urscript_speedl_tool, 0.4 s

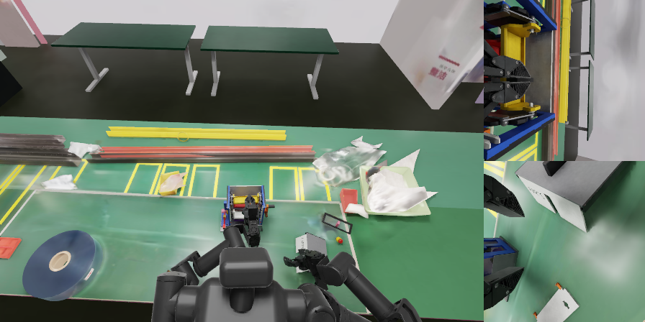R 259 1192 370, -26 85 45, -90 -6 -42, 82. L 50 1074 633, -4 26 97, 100 -1 4, 8. Camera 1324, 1 77 64, 100 -1 0

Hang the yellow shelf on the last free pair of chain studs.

speedl(in_tool([-0.025, 0.099, 0.050, -0.25, 0.01, 0.15]), a=5) # right
rq_move(45) # right
speedl(in_tool([-0.003, 0.001, 0.000, 0.00, -0.01, 0.00]), a=5) # left
rq_move(199) # left
